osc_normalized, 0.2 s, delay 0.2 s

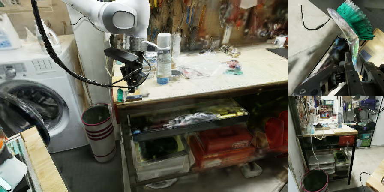R 511 -99 77, -18 2 -98, -11 99 4, 12. Camera 167 -582 428, 54 63 -55, 74 -67 -4

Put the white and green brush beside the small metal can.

[0.132, -0.085, -0.017, 0.014, 0.004, -0.227, 1.00]
